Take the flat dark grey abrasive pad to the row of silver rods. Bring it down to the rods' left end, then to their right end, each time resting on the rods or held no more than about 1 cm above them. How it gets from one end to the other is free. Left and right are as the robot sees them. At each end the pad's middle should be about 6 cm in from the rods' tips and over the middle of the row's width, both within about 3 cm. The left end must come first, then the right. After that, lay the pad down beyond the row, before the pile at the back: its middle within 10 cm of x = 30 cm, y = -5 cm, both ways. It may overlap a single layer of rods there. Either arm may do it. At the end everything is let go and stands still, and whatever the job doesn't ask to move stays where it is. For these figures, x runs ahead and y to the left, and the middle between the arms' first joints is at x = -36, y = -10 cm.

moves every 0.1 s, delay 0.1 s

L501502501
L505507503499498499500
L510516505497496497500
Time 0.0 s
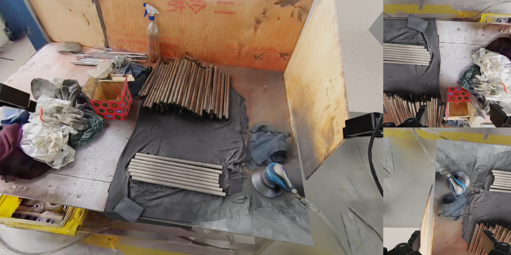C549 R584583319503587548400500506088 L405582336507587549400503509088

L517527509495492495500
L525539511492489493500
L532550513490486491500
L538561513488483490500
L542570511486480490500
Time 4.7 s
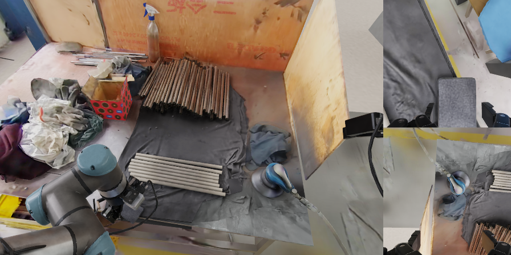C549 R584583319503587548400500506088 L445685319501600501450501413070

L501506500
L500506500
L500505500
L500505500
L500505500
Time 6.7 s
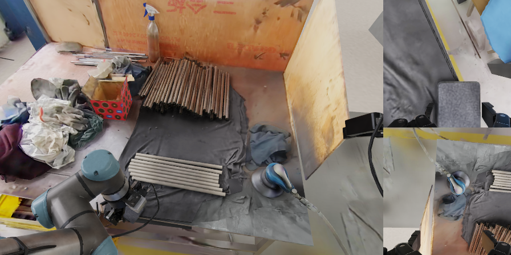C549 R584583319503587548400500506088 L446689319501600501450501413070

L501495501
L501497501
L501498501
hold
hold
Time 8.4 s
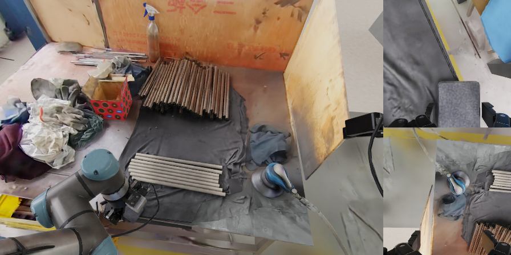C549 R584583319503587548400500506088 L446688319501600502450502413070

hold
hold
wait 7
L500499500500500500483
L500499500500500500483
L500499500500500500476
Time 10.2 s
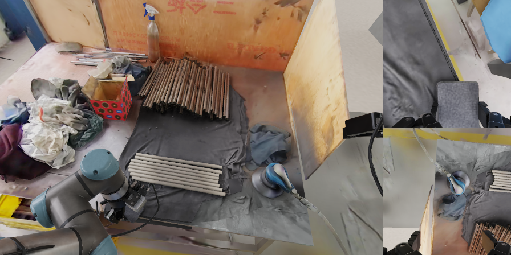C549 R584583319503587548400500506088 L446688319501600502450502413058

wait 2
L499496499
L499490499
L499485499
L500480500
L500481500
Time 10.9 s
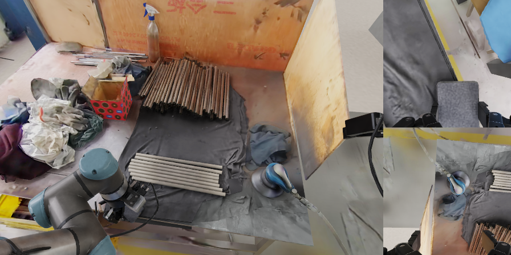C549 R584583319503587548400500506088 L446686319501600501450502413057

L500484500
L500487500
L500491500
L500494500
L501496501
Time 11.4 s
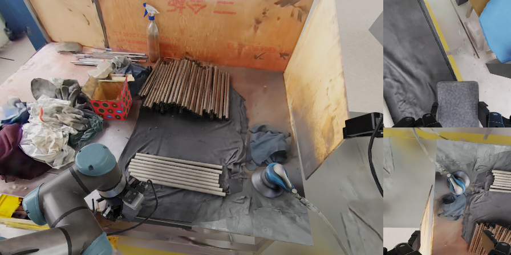C549 R584583319503587548400500506088 L445682319501600501450502413057

L501498501
hold
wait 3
L503499508
L512497529
L522496559499500501490
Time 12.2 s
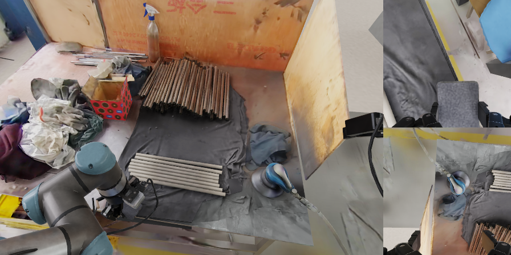C549 R584583319503587548400500506088 L446681319501600502450502413057

L528499590
L528505612
L523512618
L515515601498500500490
L508514572
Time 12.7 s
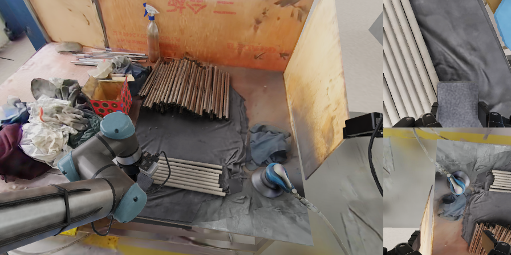C549 R584583319503587548400500506088 L453681345500600501450501413057

L503510544
L501506523
L500504511
L499502504
L499502501
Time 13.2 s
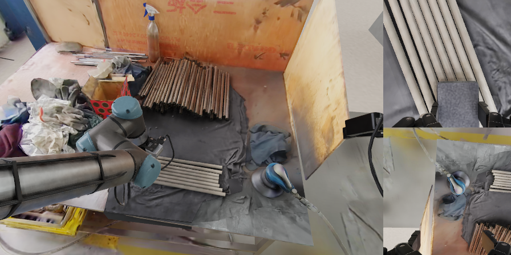C549 R584583319503587548400500506088 L454683359500600500450500413057

hold
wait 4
L517499500
L559499498
L614498490
L606499490
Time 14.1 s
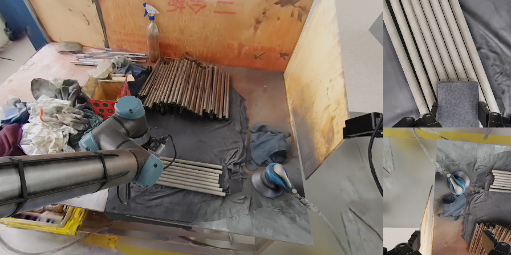C549 R584583319503587548400500506088 L459684359500600500450500413057

L640499476
L607500478
L621500467
L607501465
L581501472
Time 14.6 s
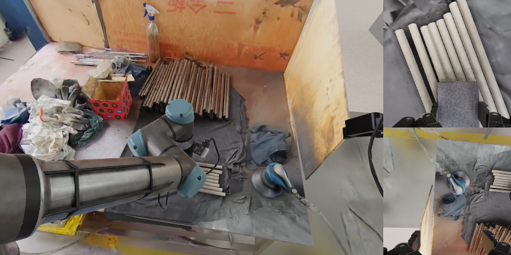C549 R584583319503587548400500506088 L494684355500600500450500413057

L554500480
L530500488
L515500494
L507500497
L504500499
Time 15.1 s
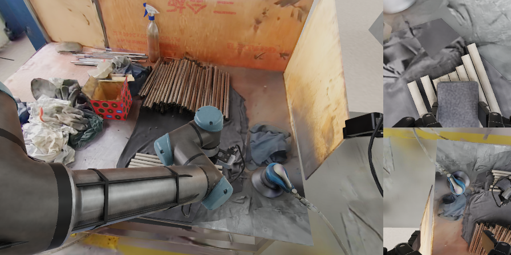C549 R584583319503587548400500506088 L511684350500600499450500413057

hold
hold
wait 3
L496499515
L488499551
L473498597
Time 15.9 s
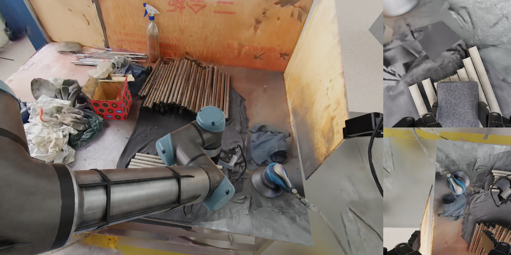C549 R584583319503587548400500506088 L512684350500600500450500413057

L454499636
L457499618
L445500622
L448501599
L460501572
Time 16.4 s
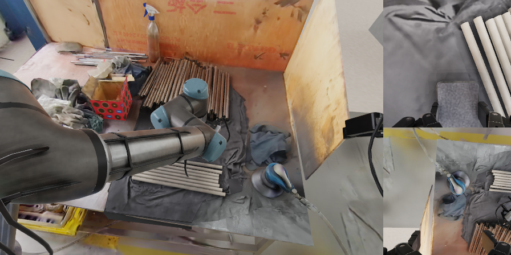C549 R584583319503587548400500506088 L500683382500600500450500413057

L472501546
L484501525
L492500512
L496500505
L498500502
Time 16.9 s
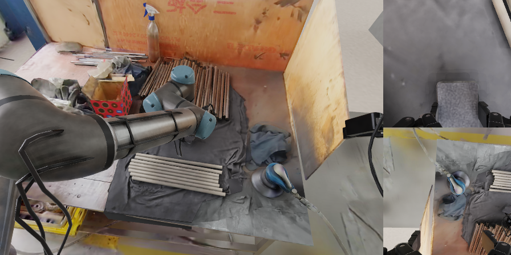C549 R584583319503587548400500506088 L491683396500600500450500413058

hold
hold
L501505500
L501513499
L501518500
L501516499
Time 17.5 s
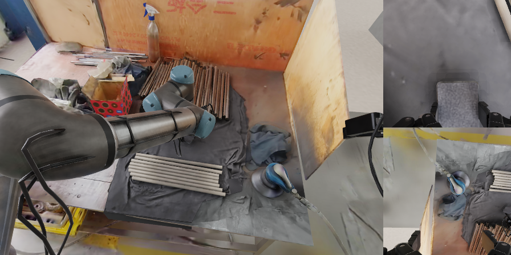C549 R584583319503587548400500506088 L491684397500600500450500413058

L500512499
L500507499
L500504499
L500502499
hold
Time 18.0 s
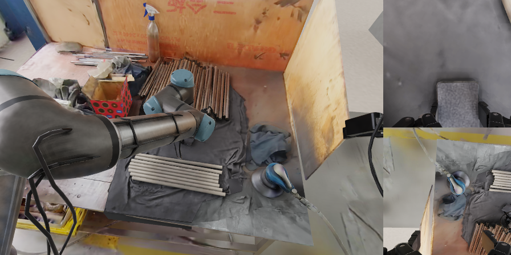C549 R584583319503587548400500506088 L491688397500600500450500413058

hold
L501499499500500501529
L501497500500500501529
L501491500500500500529
L500485500500500500529
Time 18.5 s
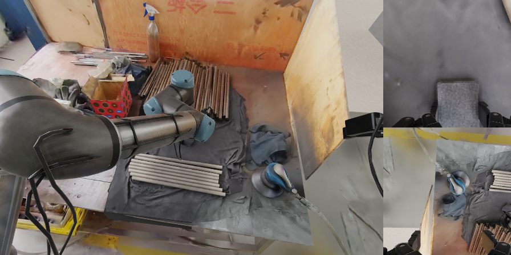C549 R584583319503587548400500506088 L491688397500600499450499413064

L500479501501500500518
L501476501
L501474501
L501473501
L501473501
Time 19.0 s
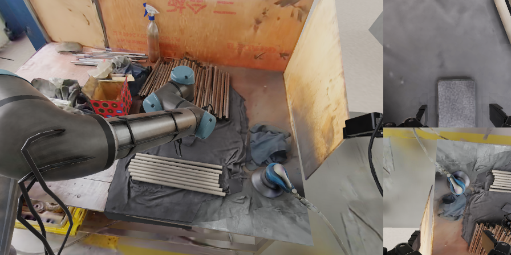C549 R584583319503587548400500506088 L491684397500600500450499413087

L501472501
L501472501
L501471501
L501471501
L500474501
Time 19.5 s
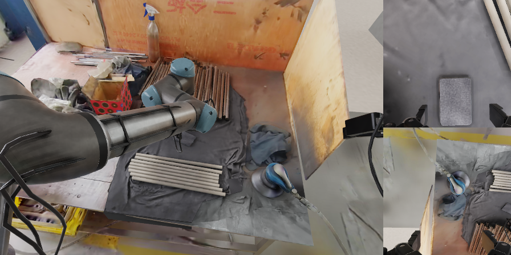C549 R584583319503587548400500506088 L491676397499600500450500413087

L500480501
L500486501
L500491501
L501494502
L501496502
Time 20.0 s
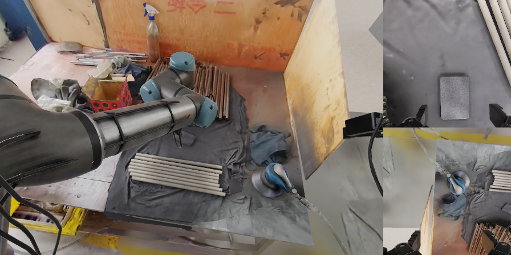C549 R584583319503587548400500506088 L491671397499600500450500413087

L500497501
L500499501
hold
hold
hold
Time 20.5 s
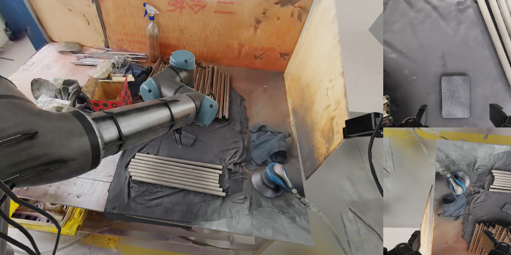C549 R584583319503587548400500506088 L491670397500600500450500413087

hold
hold
hold
hold
hold
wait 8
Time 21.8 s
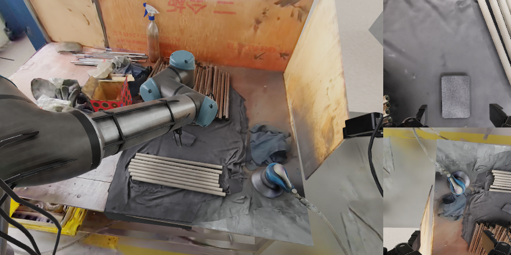C549 R584583319503587548400500506088 L491671397500600500450500413087

hold
hold
hold
hold
hold
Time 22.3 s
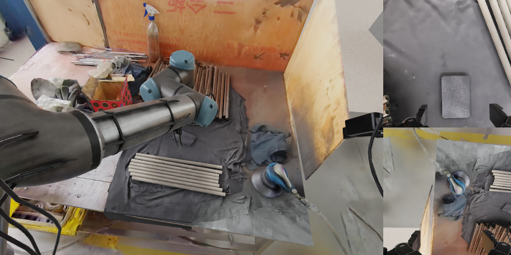C549 R584583319503587548400500506088 L491671397500600500450500413087

done
